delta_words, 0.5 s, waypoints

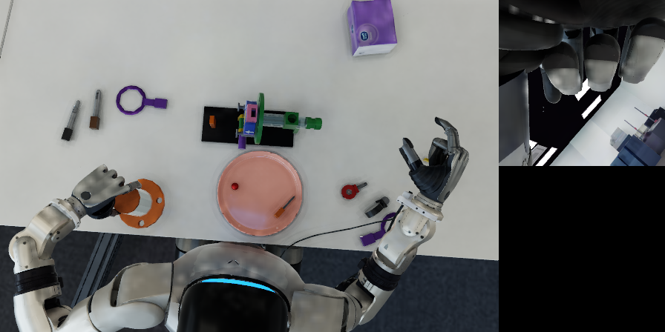R 287 631 132, -45 20 87, -70 53 -48, 47, tips -16 -67 127, -16 -128 125, -1 -82 78, 13 -84 74, 29 -88 66. L -255 799 31, 36 90 -23, 60 -3 80, 55, tips 17 56 136, 15 125 135, 20 80 83, 32 82 74, 44 86 63. Camera 899, 0 99 12, 100 0 0

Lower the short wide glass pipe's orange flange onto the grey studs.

R right 0 tipaway 0 open 2t500499500i500501500r500500500 L right 85 up 34 away 80 tipnear 12 ccw 13 tipright 32 close 43t500500500m500500500
